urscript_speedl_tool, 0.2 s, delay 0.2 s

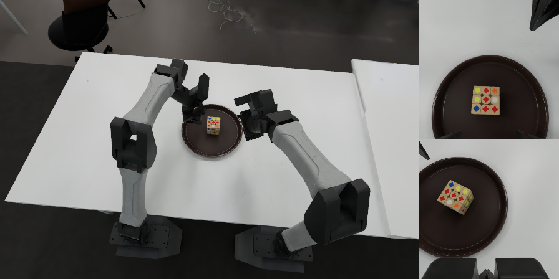R 156 689 375, -21 85 49, 92 0 39, 0. L -27 701 472, 69 72 -3, -4 1 -100, 74. Camera 820, 2 89 46, 100 -2 0

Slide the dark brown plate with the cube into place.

speedl(in_tool([0.000, 0.000, 0.000, 0.00, 0.00, 0.00]), a=5) # right
rq_move(255) # right
speedl(in_tool([0.000, 0.002, 0.004, 0.00, 0.00, 0.00]), a=5) # left
rq_move(1) # left
